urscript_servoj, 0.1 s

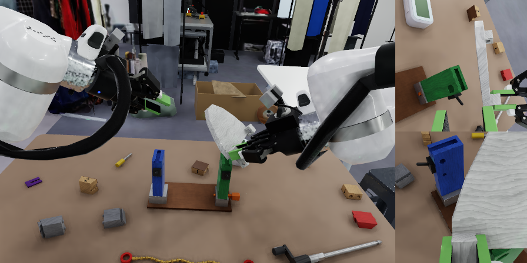R joints 39 -24 -10 -148 79 155 -100, 448 -105 225, 36 74 -56, 90 -44 0, 22. L joints -34 -25 5 -138 -65 150 28, 476 83 327, 37 -77 -52, -28 -63 72, 33. Camera -115 16 593, 87 -3 -49, -1 -100 6
servoj([0.6844, -0.4165, -0.1698, -2.5882, 1.3834, 2.7036, -1.7384]) # right
rq_move(192) # right
servoj([-0.5948, -0.4290, 0.0938, -2.4090, -1.1415, 2.6170, 0.4908]) # left
rq_move(160) # left

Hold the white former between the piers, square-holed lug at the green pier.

servoj([0.7112, -0.4285, -0.1388, -2.5969, 1.4459, 2.7433, -1.7446]) # right
rq_move(255) # right
